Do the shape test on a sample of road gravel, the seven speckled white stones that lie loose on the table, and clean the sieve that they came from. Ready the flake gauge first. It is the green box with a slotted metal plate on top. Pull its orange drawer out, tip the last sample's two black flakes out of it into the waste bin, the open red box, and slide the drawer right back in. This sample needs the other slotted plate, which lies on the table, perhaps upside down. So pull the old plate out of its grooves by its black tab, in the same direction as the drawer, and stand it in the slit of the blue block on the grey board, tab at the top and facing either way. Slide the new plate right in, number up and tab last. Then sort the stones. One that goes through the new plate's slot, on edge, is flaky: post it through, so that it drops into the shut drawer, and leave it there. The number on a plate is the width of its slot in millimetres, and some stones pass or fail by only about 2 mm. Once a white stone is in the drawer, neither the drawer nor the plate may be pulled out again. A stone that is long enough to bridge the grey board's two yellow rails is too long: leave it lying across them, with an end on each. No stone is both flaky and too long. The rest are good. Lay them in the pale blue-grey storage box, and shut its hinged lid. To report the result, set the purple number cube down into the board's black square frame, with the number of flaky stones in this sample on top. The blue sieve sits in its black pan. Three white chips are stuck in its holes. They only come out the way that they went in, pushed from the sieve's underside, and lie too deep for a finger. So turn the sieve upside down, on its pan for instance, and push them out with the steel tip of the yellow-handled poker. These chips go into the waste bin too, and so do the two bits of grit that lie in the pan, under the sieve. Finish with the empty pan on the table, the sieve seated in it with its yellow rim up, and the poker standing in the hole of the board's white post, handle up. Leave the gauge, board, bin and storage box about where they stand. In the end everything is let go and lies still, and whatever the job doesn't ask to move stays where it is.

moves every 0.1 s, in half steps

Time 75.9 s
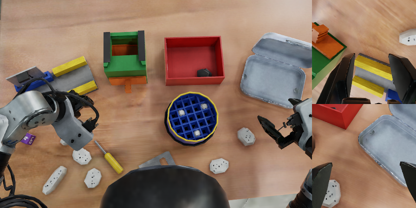C575 R570649288462560570589502546082e566637220 L460653286528594522424535445042e428609235

L536500485496498482500
L525498490497500486500
L527498491497500488500
L529500487495500485500
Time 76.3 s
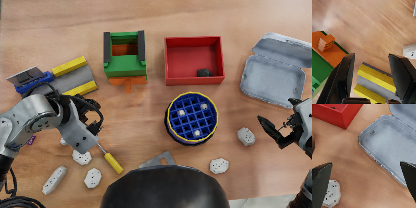C575 R570649288462560570589502546082e566637220 L464654284534592519427539444042e428610234

L534502481494500483500
L532500481494500481500
L534500481494500481500
L534500483494500483500
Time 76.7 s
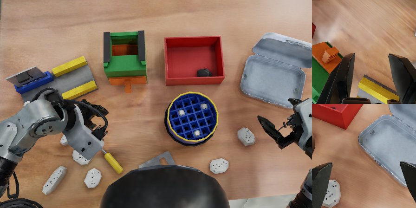C575 R570649288462560570589502546081e566637220 L469655281542589516431543442042e428611233

L534498483494500483500
L532498479492500483500
L530500477488500481500
L532500477488502481500
